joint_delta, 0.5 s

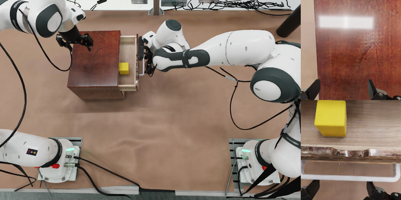R joints 33 40 18 -94 7 148 -53, 478 65 124, 0 37 -93, 100 3 1, 88. L joints -11 -9 -6 -128 -1 117 -18, 469 374 295, 0 1 -100, 2 -100 -1, 88. Camera -48 17 1042, 33 2 -95, 1 -100 -2

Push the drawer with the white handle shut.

R571588475665470431569500 L500500500500500500500501
